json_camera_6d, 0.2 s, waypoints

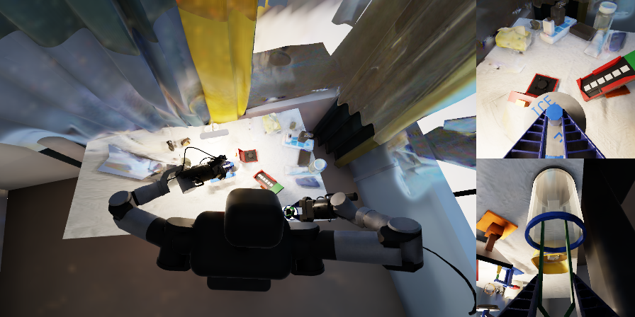R 271 267 1105, -53 24 81, -4 95 -31, 37. L -33 31 1158, 76 -23 60, 46 84 -27, 18. Camera 1297, 1 -30 -95
{"right": {"position": [0.271, 0.267, 1.105], "rotation": [0.847, 0.193, 0.496, -0.038, 0.951, -0.306], "gripper": 0.037}, "left": {"position": [-0.033, 0.031, 1.158], "rotation": [0.448, -0.485, -0.751, 0.463, 0.844, -0.269], "gripper": 0.018}}

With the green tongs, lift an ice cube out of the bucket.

{"right": {"position": [0.270, 0.270, 1.114], "rotation": [0.848, 0.192, 0.495, -0.038, 0.952, -0.305], "gripper": 0.035}, "left": {"position": [-0.033, 0.032, 1.159], "rotation": [0.448, -0.484, -0.751, 0.463, 0.845, -0.268], "gripper": 0.000}}
